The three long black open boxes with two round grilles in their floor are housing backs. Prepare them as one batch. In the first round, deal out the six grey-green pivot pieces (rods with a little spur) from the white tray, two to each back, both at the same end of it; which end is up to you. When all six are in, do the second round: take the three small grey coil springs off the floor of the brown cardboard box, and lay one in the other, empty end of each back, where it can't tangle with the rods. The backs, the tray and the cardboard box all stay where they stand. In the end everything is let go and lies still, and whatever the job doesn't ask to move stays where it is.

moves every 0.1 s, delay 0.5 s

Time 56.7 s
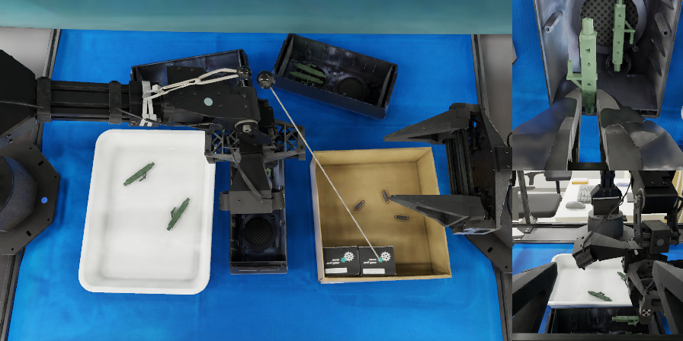C574 R535629284400501503503501600069 L494683304510600500400510501008

hold
hold
L498509499
L497519500
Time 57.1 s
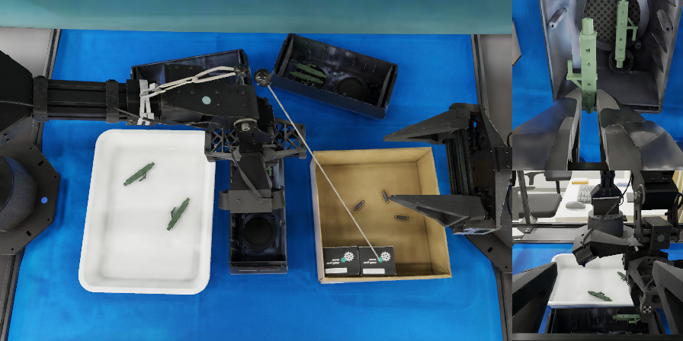C574 R535629284400501503503501600069 L494682305511599501401511501008

L496535500
L494550499
L493548499499500503500
L493540499499500503500
L495526499499500503500
L497516499499500503500
L496512499499500503500
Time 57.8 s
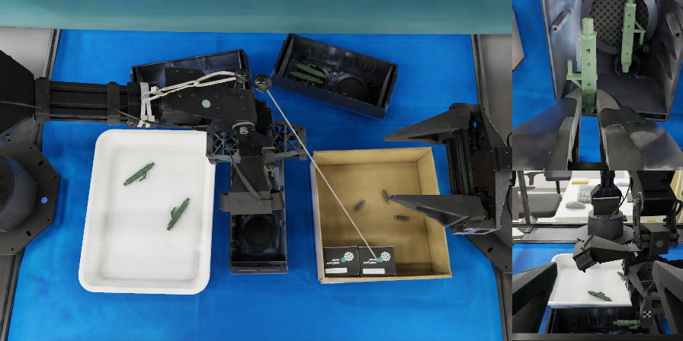C574 R535629284400501503503501600069 L495688305514599501401514501008

L496511499499500503500
L496509500500500503508
L497509500500500503508
L498509500499500502505
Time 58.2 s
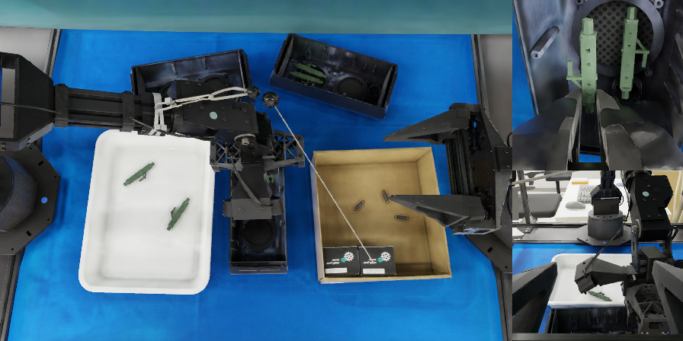C574 R535629284400501503503501600069 L495695305514599501401514500008

L497509500
L498506500
L498504500
L498503501
